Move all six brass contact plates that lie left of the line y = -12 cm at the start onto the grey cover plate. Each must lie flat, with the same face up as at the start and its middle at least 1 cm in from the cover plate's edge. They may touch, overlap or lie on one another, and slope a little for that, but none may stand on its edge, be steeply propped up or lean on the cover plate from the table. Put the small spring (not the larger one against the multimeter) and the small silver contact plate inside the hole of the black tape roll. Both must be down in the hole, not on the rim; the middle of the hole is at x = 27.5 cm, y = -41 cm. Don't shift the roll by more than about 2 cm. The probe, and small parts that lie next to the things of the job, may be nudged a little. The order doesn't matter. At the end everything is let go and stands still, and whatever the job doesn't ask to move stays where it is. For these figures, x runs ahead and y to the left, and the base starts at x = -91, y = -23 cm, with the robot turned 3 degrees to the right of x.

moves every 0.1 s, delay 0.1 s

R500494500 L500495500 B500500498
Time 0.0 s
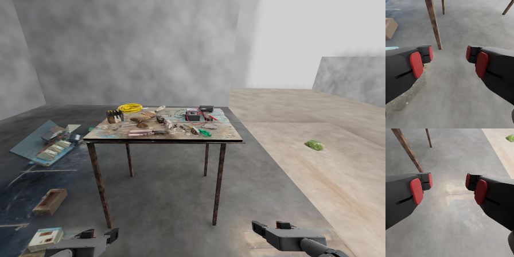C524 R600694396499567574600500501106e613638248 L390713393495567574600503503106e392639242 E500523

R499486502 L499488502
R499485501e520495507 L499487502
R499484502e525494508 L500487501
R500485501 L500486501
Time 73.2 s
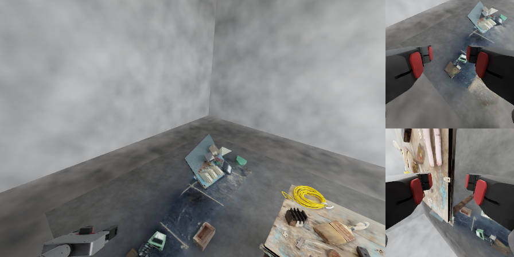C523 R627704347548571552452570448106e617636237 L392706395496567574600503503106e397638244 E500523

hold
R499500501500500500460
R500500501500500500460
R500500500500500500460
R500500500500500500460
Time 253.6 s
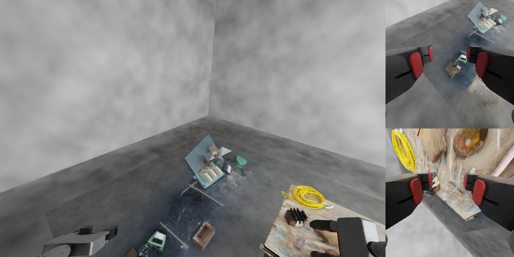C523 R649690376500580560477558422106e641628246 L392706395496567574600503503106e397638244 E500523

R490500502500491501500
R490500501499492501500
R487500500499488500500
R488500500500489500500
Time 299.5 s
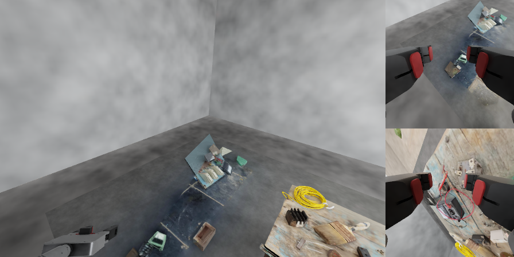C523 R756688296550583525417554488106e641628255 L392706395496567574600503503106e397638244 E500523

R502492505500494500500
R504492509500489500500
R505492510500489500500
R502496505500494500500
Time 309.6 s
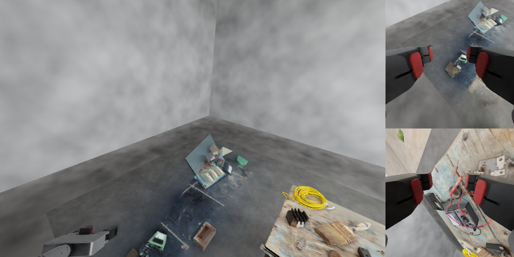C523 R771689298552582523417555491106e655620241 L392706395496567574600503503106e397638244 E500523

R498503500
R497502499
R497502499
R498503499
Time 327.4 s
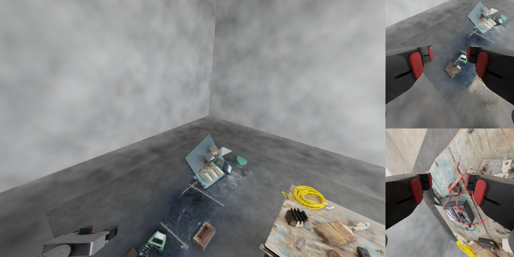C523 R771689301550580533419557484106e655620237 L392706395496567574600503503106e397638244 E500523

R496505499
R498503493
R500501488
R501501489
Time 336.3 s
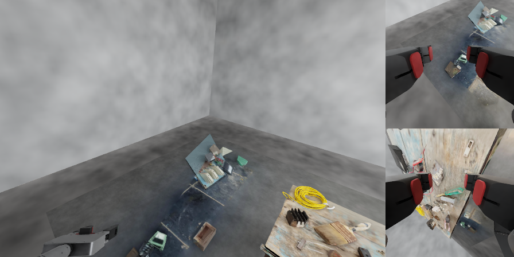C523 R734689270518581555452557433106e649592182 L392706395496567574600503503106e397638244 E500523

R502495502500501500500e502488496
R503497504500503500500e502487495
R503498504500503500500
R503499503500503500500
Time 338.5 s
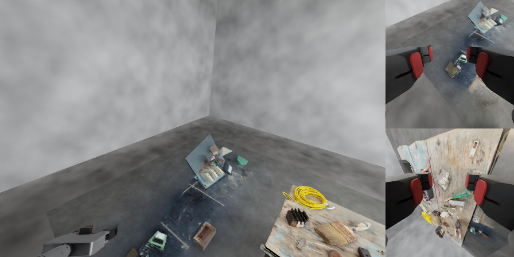C523 R739688273529581551441557443106e650585179 L392706395496567574600503503106e397638244 E500523

R500503499
R500505500
R499506498
R498505496
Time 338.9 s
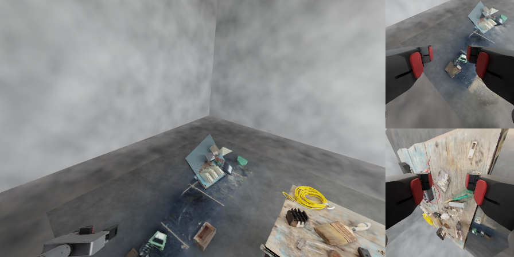C523 R739689273529581551440557444106e649586179 L392706395496567574600503503106e397638244 E500523

R498504497
R496502498499497500500
R495500498499494500500
R495500498500494500500
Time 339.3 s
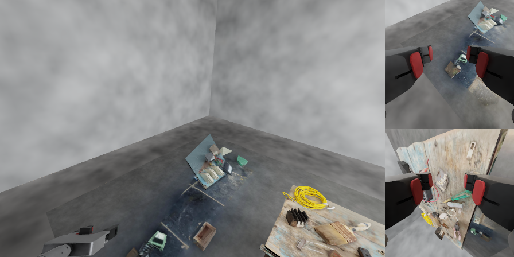C523 R738690272528581552442557442106e649587179 L392706395496567574600503503106e397638244 E500523

R495500499500495500500
R495501499500496500500
R496501499500496501500
R496500499500496501500
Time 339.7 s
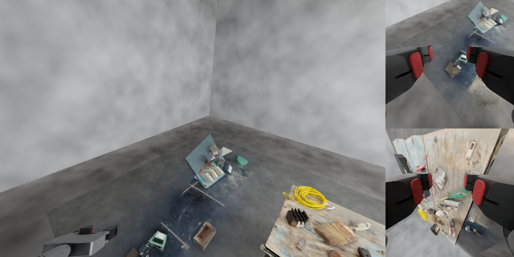C523 R736690271524581554448557437106e649587179 L392706395496567574600503503106e397638244 E500523

R496500499
R496500498500498500500
R497500498500497500500
R497500498
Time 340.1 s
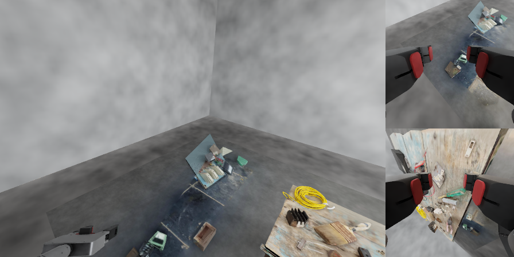C523 R735690271521581555450557435106e650587180 L392706395496567574600503503106e397638244 E500523

R496500498500498500500
R496500498e502493498
R496500498500498500500e503492498
R497501498
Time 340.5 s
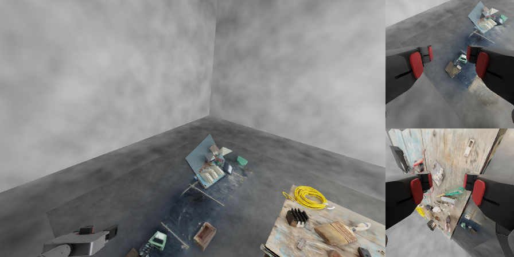C523 R734690270520581556452557434106e650586179 L392706395496567574600503503106e397638244 E500523

R498501498
R500500499
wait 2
R498500498
R497500497
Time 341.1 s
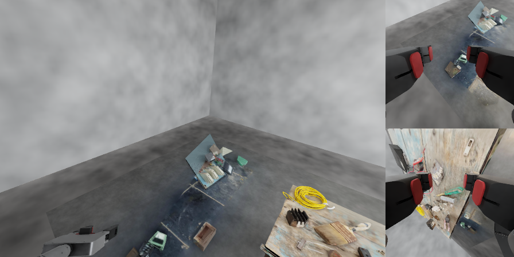C523 R733690270519581556452558433106e650585179 L392706395496567574600503503106e397638244 E500523

R498498498
R499495499
R500493500
R500492500e504489498
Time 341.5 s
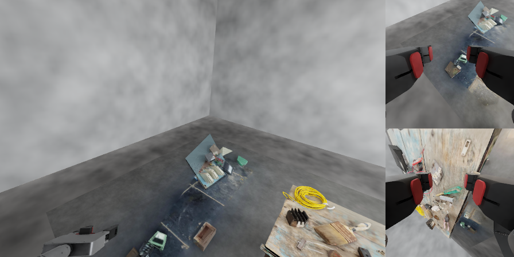C523 R732689268519581555452557433106e648584177 L392706395496567574600503503106e397638244 E500523

R496494496500502498500e491488489
R492496492501505496500
R489499490501506495500
R490499489500506495500
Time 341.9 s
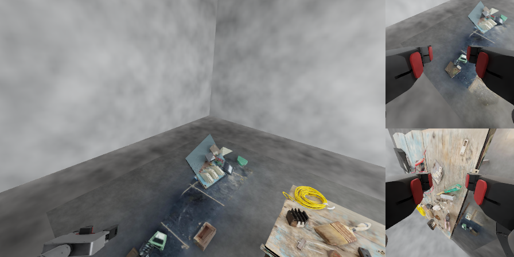C523 R729687266526580555451560437106e642581172 L392706395496567574600503503106e397638244 E500523

R493498492500505496500
R492499492501505496500
R491499491501505495500
R496505493501504496500
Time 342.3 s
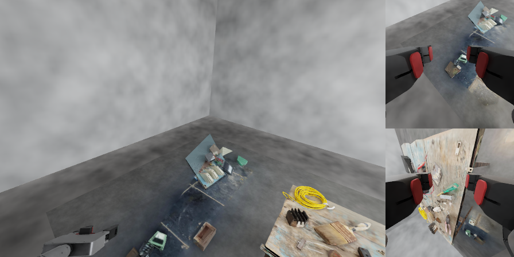C523 R725686263535577553450564441106e632581167 L392706395496567574600503503106e397638244 E500523

R503510495500502497500
R504512496500502498500
R504511496501502498500
R503510497
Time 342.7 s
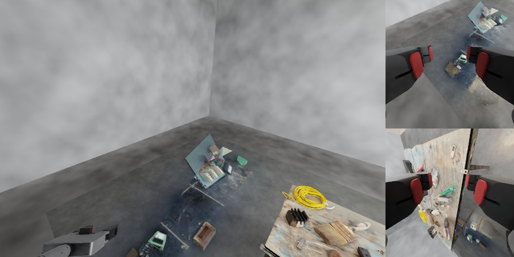C523 R726690261539575553450566443106e628583166 L392706395496567574600503503106e397638244 E500523

R503509498501501498500
R503508498
R503507498500501499500
R502507499500502499500
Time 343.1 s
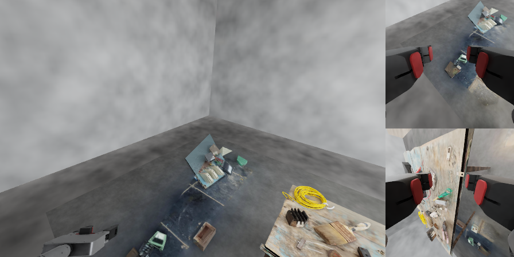C523 R727694259542574552451567444106e625587167 L392706395496567574600503503106e397638244 E500523

R502506499
R501503499500500499500
R502502499501500498500
R502504499
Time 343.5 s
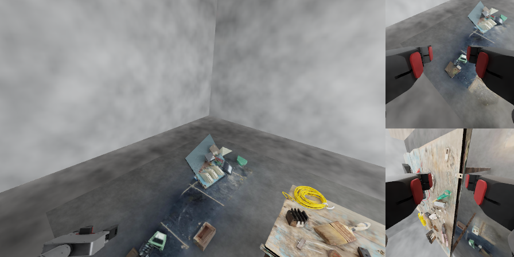C523 R727696259544573552451568445106e624590167 L392706395496567574600503503106e397638244 E500523

R502504499
R502504499500501499500
R501503499e495508502
R501503499
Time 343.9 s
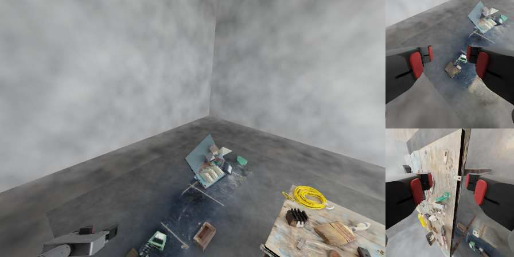C523 R728698258545573552452569446106e623591168 L392706395496567574600503503106e397638244 E500523

R501504500
R502503500500501499500
R502502499
R501503499
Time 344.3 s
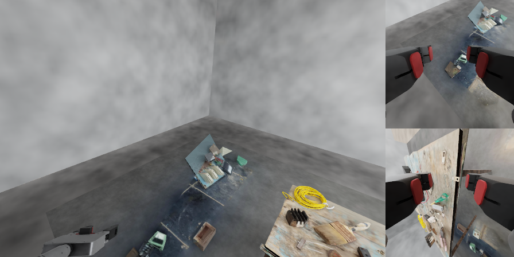C523 R728700258546572552452569446106e621594169 L392706395496567574600503503106e397638244 E500523

R501503499501501499500
R502503499
R501503499
R501503499
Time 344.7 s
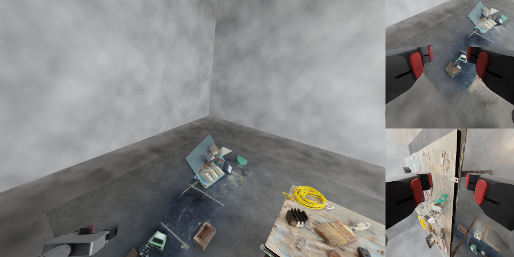C523 R729701257547571552452570447106e620595169 L392706395496567574600503503106e397638244 E500523

hold
hold
hold
hold
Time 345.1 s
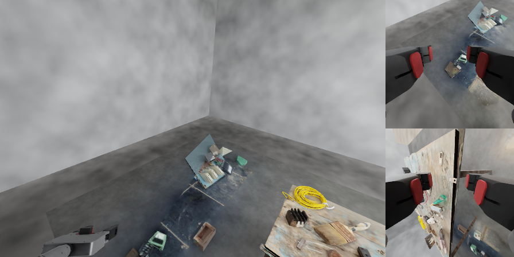C523 R729702257547571552452570448106e620595169 L392706395496567574600503503106e397638244 E500523

R502499502500500499460
R502498502500500499460
R501499501500500500460
R500500500500500500460
R501498501500500500495
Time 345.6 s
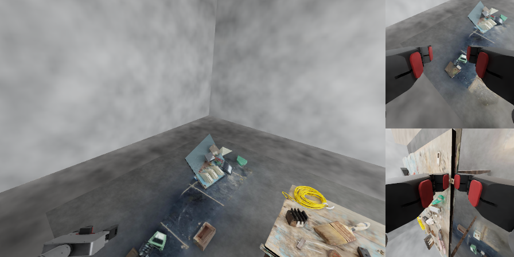C523 R729702257548571551451570448027e620596169 L392706395496567574600503502106e397638244 E500523

R501499501500500500482
R500500500500500500500
R500500500 B500500500
R501499502
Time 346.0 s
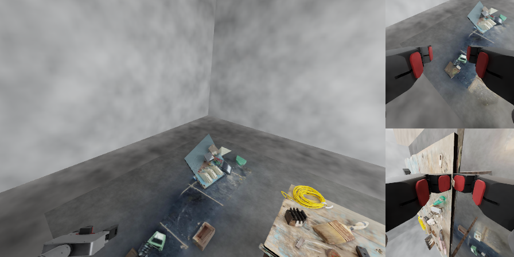C523 R729702257548572551452570447002e620596169 L392706395496567574600503503106e397638244 E500523

hold
hold
hold
R500493500
R499488499
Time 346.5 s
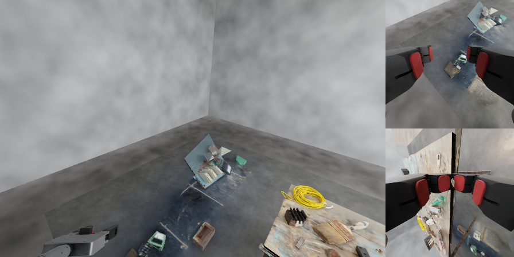C523 R728702257547572551451569447002e620595169 L392706395496567574600503503106e397638244 E500523

R499486498
R499488498
R500489500
R501488500
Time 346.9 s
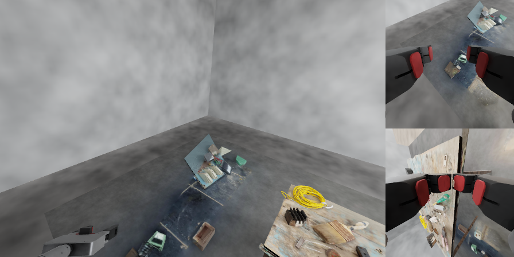C523 R729696257547572551451570447002e620593168 L392706395496567574600503503106e397638244 E500523

R501486500
R500486500
R500486500
R500489500
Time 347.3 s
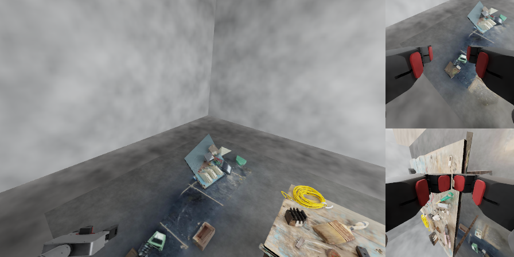C523 R729691257547572551451570447002e619590166 L392706395496567574600503503106e397638244 E500523

R500496500
hold
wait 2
R503499505499502501500
R506498510498505503500
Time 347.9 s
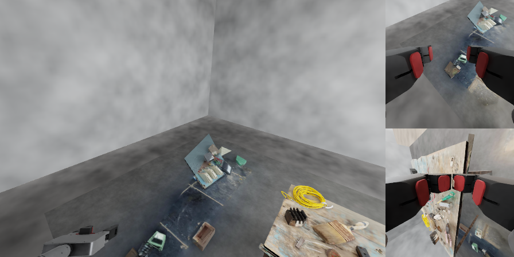C523 R729689257547572550450569447002e620590166 L392706395496567574600503503106e397638244 E500523

R507497512498505504500
R507498512497505504500
R507498513497505503500
R508497513497505503500
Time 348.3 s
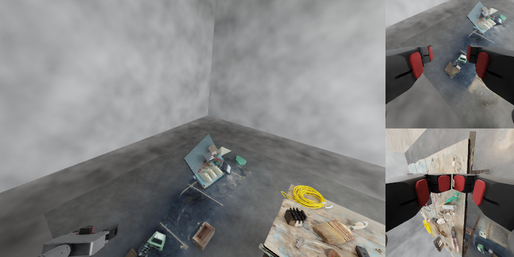C523 R732688262547577544442564450002e625595171 L392706395496567574600503503106e397638244 E500523

R507499513498505504500
R508499512498505504500
R508499512497506504500
R507499512497506504500
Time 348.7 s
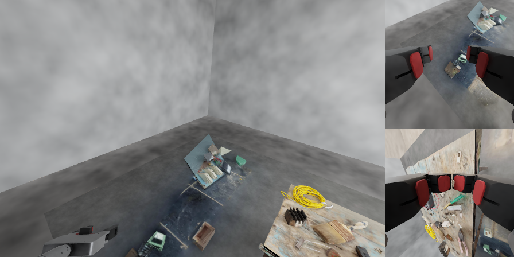C523 R735687269545581537434558453002e636599178 L392706395496567574600503503106e397638244 E500523

R507500513498505503500
R507501513498505503500
R507501512497505504500
R507500513497505504500
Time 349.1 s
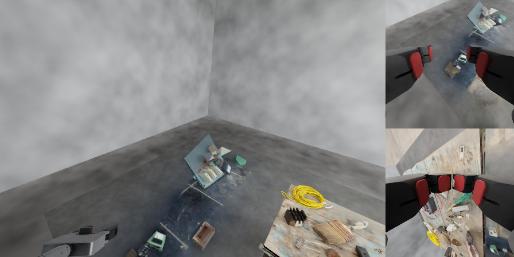C523 R738688273544584531428553456002e645601185 L392706395496567574600503503106e397638244 E500523

R507500513498505504500
R507502513498505504500
R507502513497506504500
R507502513497506504500
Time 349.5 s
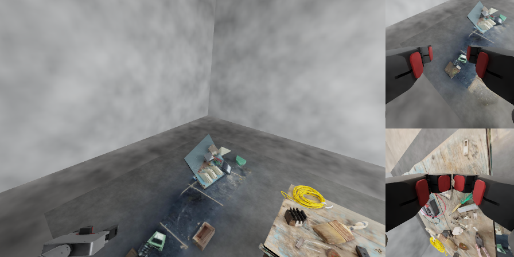C523 R740689278541588524421547461002e656599195 L392706395496567574600503503106e397638244 E500523

R508502513498505503500
R507503512498504503500
R504502508499503502500
R504501508499503502500
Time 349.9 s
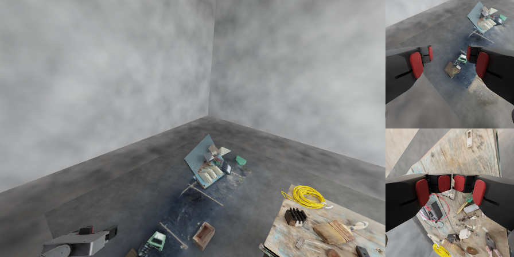C523 R743690284538591518416542465002e665597207 L392706395496567574600503503106e397638244 E500523

R504502509498504503500
R504502509499504503500
R504501509499503502500e507500518
R504502507499502502500
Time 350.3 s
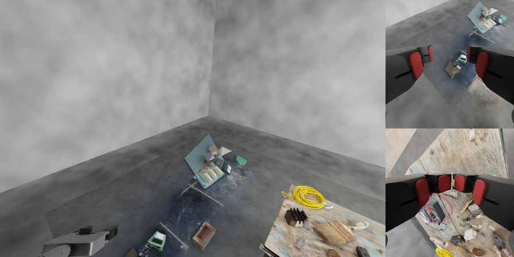C523 R745692286535593514413538469002e668596213 L392706395496567574600503503106e397638244 E500523

R503502507499502502500
R503501506499502502500
R503501505499502501500
R503501505499502501500
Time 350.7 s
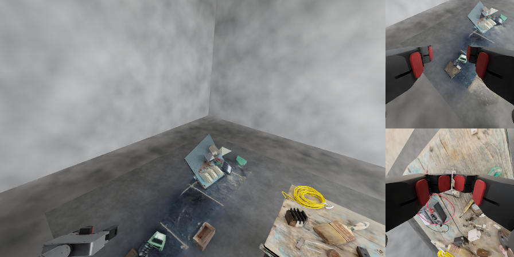C523 R746693289533594511411535471002e671596219 L392706395496567574600503503106e397638244 E500523

R502501504499502501500
R502500504
R501502502
R500504500
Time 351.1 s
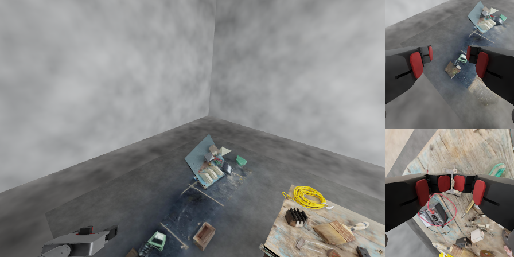C523 R747693290532594510410534472002e672595223 L392706395496567574600503503106e397638244 E500523

R500504500
R500503500
R500503500
R500504500
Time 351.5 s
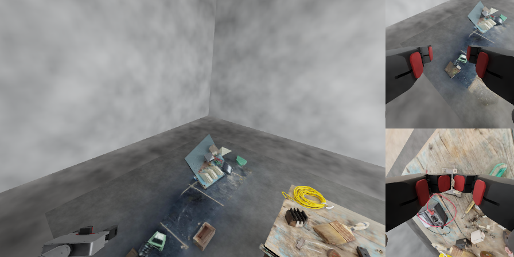C523 R747695290532594510410534472002e671596223 L392706395496567574600503503106e397638244 E500523

R500504500
R500504500
R500504500
R500502500
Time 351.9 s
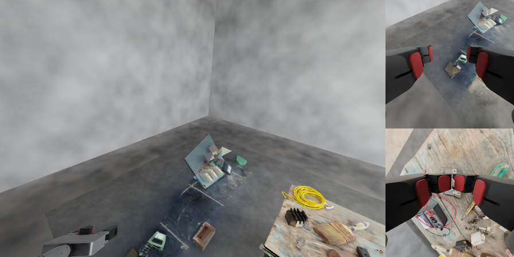C523 R747696290532594510410534472002e671596224 L392706395496567574600503503106e397638244 E500523

hold
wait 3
R500500500500501501505
R500500500500501501505
R500500501500500500505
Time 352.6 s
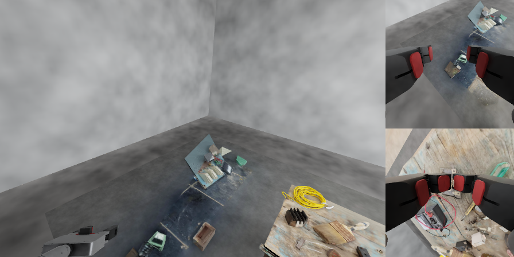C523 R746697290531595509409533473003e671597224 L392706395496567574600503503106e397638244 E500523

hold
hold
hold
hold
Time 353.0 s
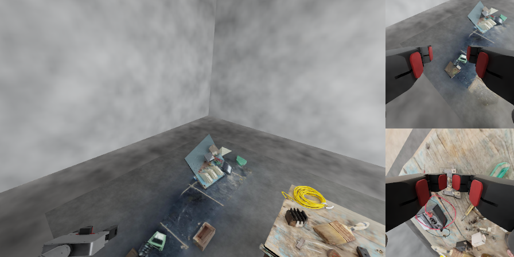C523 R746697290532594509409533473002e671597224 L392706395496567574600503503106e397638244 E500523

hold
hold
hold
hold
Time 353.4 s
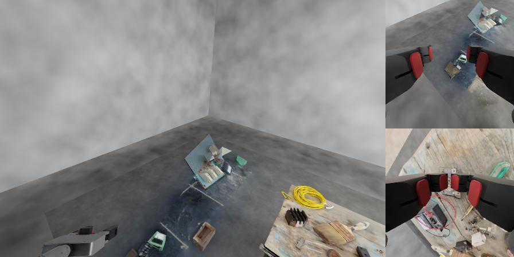C523 R746697290532594509410533473003e671597224 L392706395496567574600503503106e397638244 E500523

hold
hold
hold
hold
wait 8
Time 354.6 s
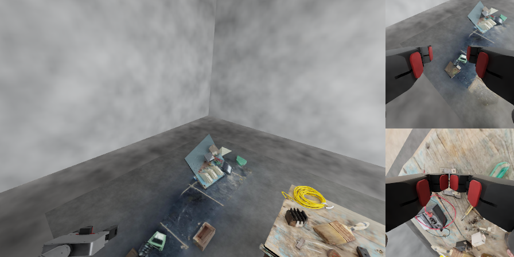C523 R746697290531594509409533473003e671597224 L392706395496567574600503503106e397638244 E500523

hold
hold
hold
hold
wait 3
